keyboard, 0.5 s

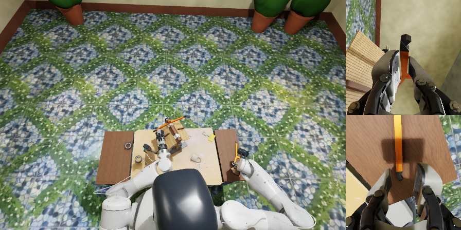R 482 1271 250, 11 97 23, 91 0 -42, 32. L -68 1082 445, -22 8 97, -19 -98 3, 11. Camera 1324, 2 89 46, 100 -2 0

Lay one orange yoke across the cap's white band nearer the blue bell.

L> f8 x11
